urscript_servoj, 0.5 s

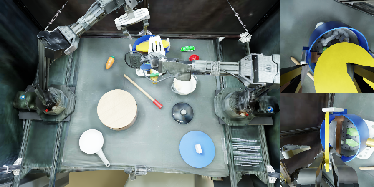R joints -9 10 0 -47 69 -5, 218 -44 214, 71 11 -70, -68 -15 -72, 7. L joints 42 32 -40 -14 91 -68, 301 39 196, -12 -22 -97, 31 -93 18, 62. Camera -211 12 924, 29 1 -96, 2 -100 0
servoj([-0.1652, 0.1817, 0.0074, -0.8188, 1.2089, -0.0895]) # right
rq_move(228) # right
servoj([0.7413, 0.5575, -0.7024, -0.2382, 1.5950, -1.1912]) # left
rq_move(6) # left

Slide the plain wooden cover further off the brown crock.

servoj([-0.0026, 0.0963, -0.0094, -0.8746, 1.3273, -0.0556]) # right
rq_move(255) # right
servoj([0.7460, 0.4990, -0.6427, -0.2529, 1.5779, -1.1449]) # left
rq_move(0) # left
